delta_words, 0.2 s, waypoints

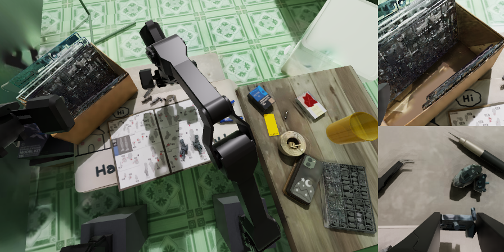R -67 531 334, -7 95 31, 98 0 22, 21. L -306 304 138, -11 66 75, 99 0 15, 86. Camera 584, 0 96 29, 100 0 0

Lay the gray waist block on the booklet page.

R near 4 tipaway 0 close 5 L tipaway 0
